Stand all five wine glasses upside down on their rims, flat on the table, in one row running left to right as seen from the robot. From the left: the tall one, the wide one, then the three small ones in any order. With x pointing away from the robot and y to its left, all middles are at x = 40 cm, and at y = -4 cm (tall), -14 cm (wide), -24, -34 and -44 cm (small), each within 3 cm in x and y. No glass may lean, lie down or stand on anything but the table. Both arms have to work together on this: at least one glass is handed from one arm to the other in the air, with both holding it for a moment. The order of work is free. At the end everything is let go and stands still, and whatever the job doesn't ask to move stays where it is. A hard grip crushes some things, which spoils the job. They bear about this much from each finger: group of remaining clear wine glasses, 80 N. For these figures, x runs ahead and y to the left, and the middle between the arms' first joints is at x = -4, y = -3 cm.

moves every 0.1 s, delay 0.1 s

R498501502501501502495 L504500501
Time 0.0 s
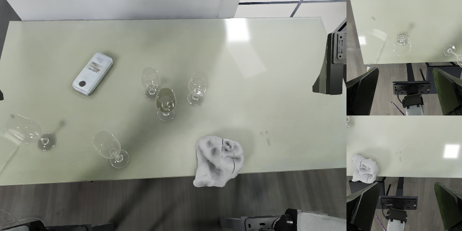C568 R583607309497586551600500506087 L411607301500587549600498504087

R497502503503503504495 L507500502501501500500
R489507510509508513500 L525500505503502500500
R481508517516514522500 L542499508505503499500
R472503519523519533500 L560497511508504499500
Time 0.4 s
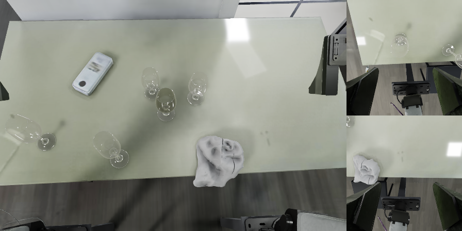C568 R581614310493586550600507501083 L418609302503588548600497498087

R467493523529522541500 L567492513512502499500
R464486520531520546500 L570491515514501498500
R462481517531517550500 L569492518514499498500
R461475521528512551500 L568503520514498497500
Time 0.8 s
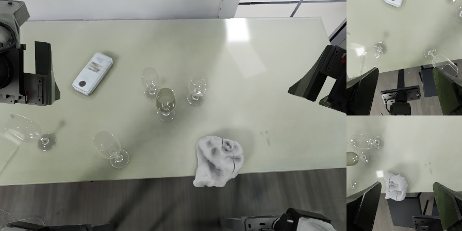C568 R572621311478569569587545482083 L443609305510584554599497486087

R460470527526507552500 L569515523514498497500
R461466538523501551500 L571535526513498498500
R462465543520497551500 L573542530514498497500
R463463539518492548500 L576547533515498496500
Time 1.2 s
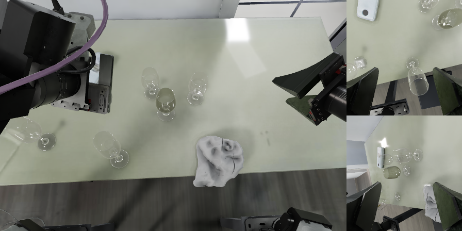C568 R561622319459543581553583483083 L466621307513580559598499479087

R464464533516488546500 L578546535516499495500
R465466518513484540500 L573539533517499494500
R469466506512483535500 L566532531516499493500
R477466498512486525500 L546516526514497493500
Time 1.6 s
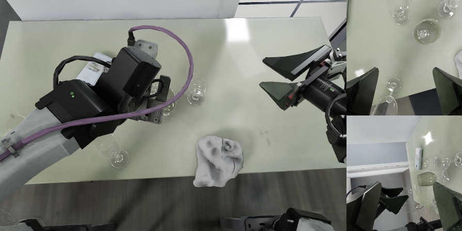C568 R553622329441519579515598488083 L488640312516575564596502474087

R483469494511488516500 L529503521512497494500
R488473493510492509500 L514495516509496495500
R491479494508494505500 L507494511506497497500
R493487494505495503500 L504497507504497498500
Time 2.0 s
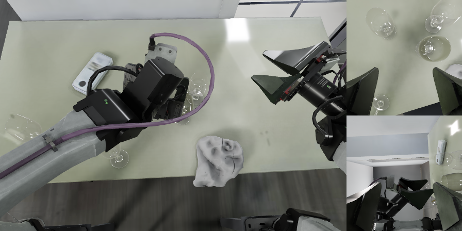C568 R550616328435505576503600495083 L495642317519569570597499474087

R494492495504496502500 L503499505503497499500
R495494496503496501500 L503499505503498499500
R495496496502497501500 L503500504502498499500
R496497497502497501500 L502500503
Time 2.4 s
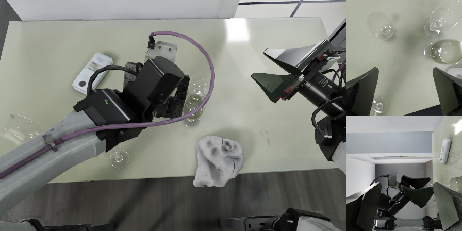C568 R549614328434503575501600497083 L495641318519568571597499476087

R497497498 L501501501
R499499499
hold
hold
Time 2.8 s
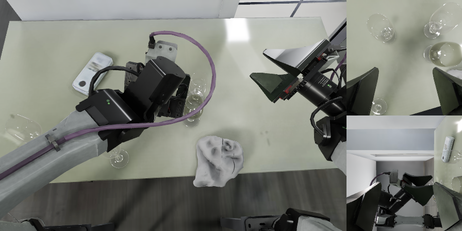C568 R548613327432501573501600499083 L496641318518567572597499477087

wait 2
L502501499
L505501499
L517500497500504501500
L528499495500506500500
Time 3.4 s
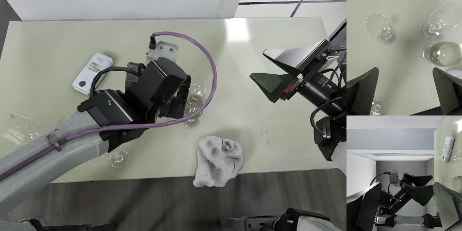C568 R548614327432501573501600499083 L497643317518568571597500476087

L541495494501509499500
L549488495502510498500
L546486497502510498500
L540489497502509498500
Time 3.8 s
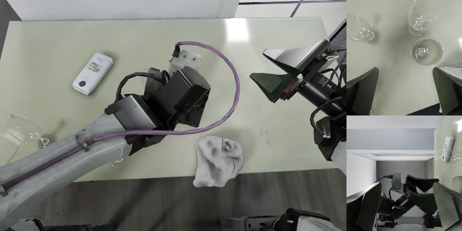C568 R548614327432501573501600499083 L511644315525568569594500467087

L525501501501506499500
L516511504500504500500
L512519509501503499500
L511525511501503499500
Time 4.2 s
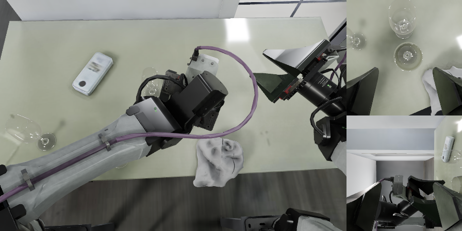C568 R548614327432501573501600499083 L516648315526568569593500464087

L509532512501503499500
L508536512500503500500
L508533511500504499500
L507527512501503499500
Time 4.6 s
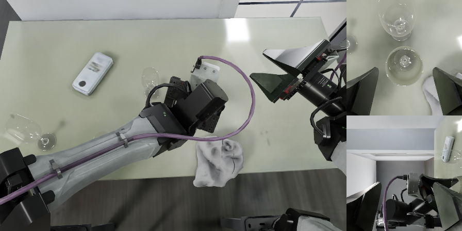C568 R548614327432501573501600499083 L518660317526568568593501464087

L505515511501503498500
L505507509501503498500
L503502506500503498500
L502501504500503499500
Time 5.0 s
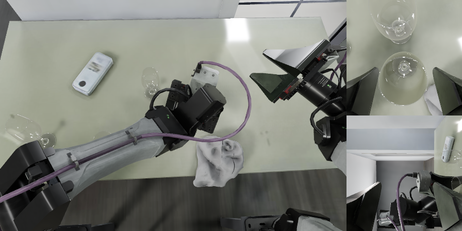C568 R548614327432501573501600499083 L519663319527566570593500464087

L501503502499504500500
L500503502499504501500
L500503502498503501500
L500503501498503501500
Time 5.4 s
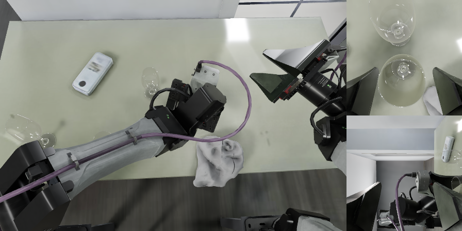C568 R548614327432501573501600499083 L520663319528566570593499464087

L500503501498503500500
hold
hold
hold
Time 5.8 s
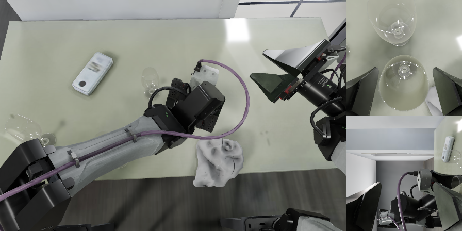C568 R548614327432501573501600499083 L519664319529567568592499462087

hold
hold
hold
L500499501501499500460
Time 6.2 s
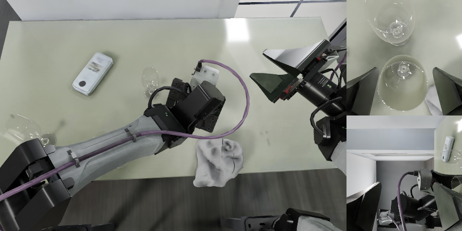C568 R548614327432501573501600499083 L520664319530567568592499461087

L500499501501499500460
L500499501501499500460
L500499501501499500460
L500499500501499500460
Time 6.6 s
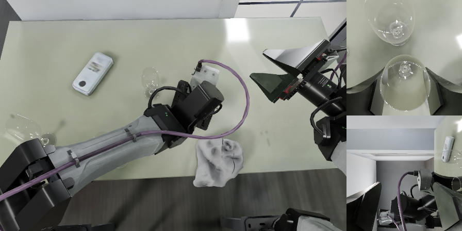C568 R548614327432501573501600499083 L520664319530567568592499461056

L500499500501499500460
L499496501
L499492501
R500500500 L498476501500499499490
L497459500
R495497500 L488437497499497489490
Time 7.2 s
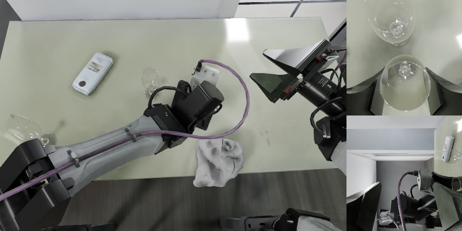C568 R548614327432501573501600499083 L519664319529569567592500461056

R491494501 L479418495498495480490
R481493501 L463405490496493466490
R475490504 L454402486494491456490
R472489506502503500500 L452411482491491450490
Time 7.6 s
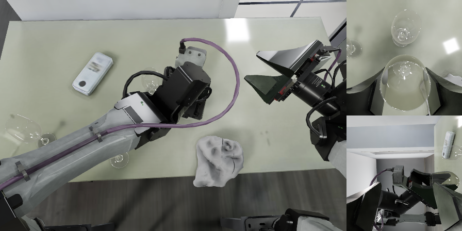C568 R542615326429503570500600496083 L509641319538562569593478469056

R473487508503504500500 L461416483491492446490
R474486510504505500500 L477428491491494444490
R474485511505506500500 L488437499492495442490
R474484513505506500500 L501451513493496441490
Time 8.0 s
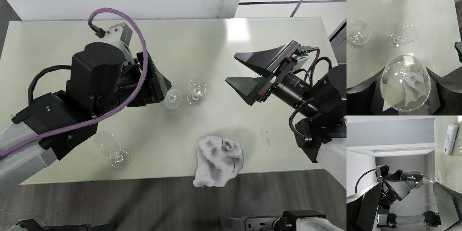C568 R531616326428505569501600494083 L494622319552546572575435487056

R474484515505506500500 L508460522494496440490
R475482516505506500500 L512460528497496440490
R476482515505506501500 L513459532499496441490
R477481516506506501500 L510458526502497450490
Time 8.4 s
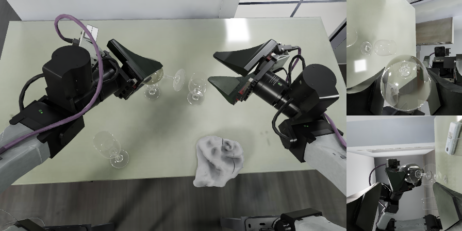C568 R521616327428506569502600493083 L493622329560526576536407504056

R478482518506506501500 L507455518504498458490
R475480522506506501500 L505452507507500469490
R472478525507505502500 L503456500508502479490
R473477524507505502500 L501466496507503486490
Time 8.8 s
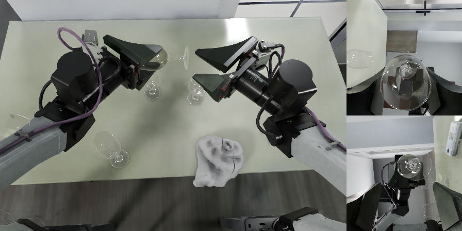C568 R512618330429508570503600492083 L494616335561509579507400506056

R477477522508505502500 L501475495506503491490
R487475516508505503500 L501481495505503493490
R494475513508504503500 L501484495504503495490
R499475510508504503500 L500487495503503496490
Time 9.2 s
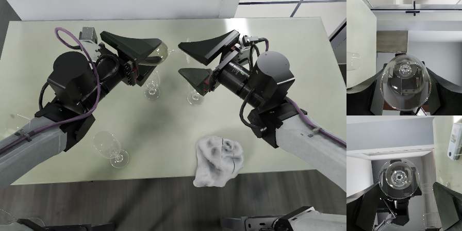C568 R506618334430509571504600491083 L494613335562503579502400503056

R499475508508503503500 L500490496503502497490
R499476508508503503500 L500491497502501498490
R499477507508503503500 L501492497
R499479506507502503500 L500493498
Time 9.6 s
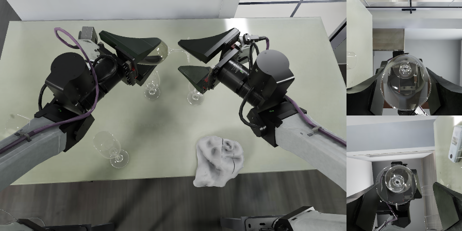C568 R506616335431507572503600493083 L494612335563501578499400502056

R499484503506501502500 L500495499
R500490501504500501500 L500496499
R500495500 L500496499
L500496499
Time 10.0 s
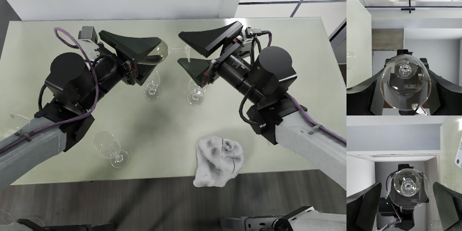C568 R506612336432503573501600497083 L494612335563501578499400502056

L500496499
L499497500
hold
hold
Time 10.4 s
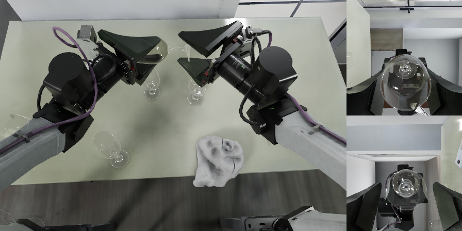C568 R506612336432502573501600498083 L494610334563500578499400501056

hold
hold
R500501499500500500460
R500501499500500500460
R500501499500500500460
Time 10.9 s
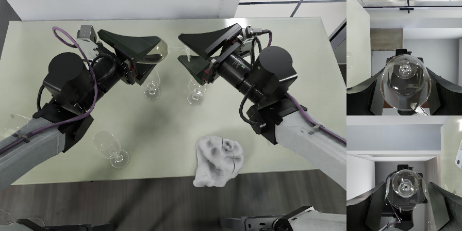C568 R506612336432502573501600498054 L494610334563500578499400501056

R500501499500500500460
R500501499500500500460
R500501499500500500460
hold
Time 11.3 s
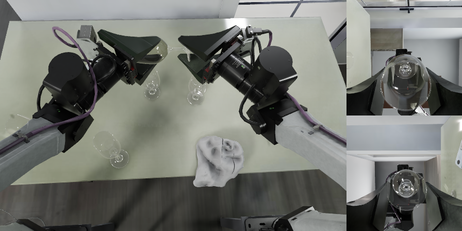C568 R506612336432502573501600498055 L494610334563500578499400501056

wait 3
L501501500500500500531
L501501500500500500531
L500501500500500500528
hold
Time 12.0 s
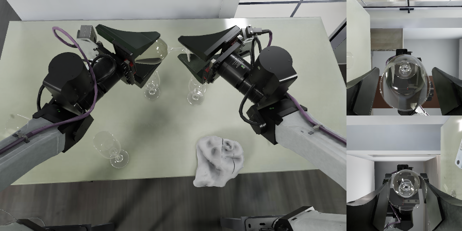C568 R506612336432502573502600499055 L494610334563500578499400501086

hold
hold
hold
L498501498
L496501495
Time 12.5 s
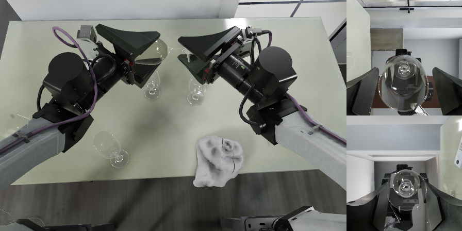C568 R506612336432503573502600498055 L494610334563500578499400501086

R502496501500500498490 L486501483
R504492501501500496490 L477503472500501501500
R513484505503499485490 L471509467499502508500
R523475508504498474490 L472513469500505514500
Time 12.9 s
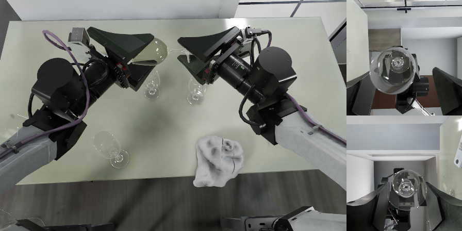C568 R505613336431504572505600499055 L489608328562499578499400499086

R535474510506497461490 L483513482503510527500
R543478507508496454490 L493523492503514539500
R544496501505494448490 L503531504502517548500
R545515498502493444490 L506531508502519553500
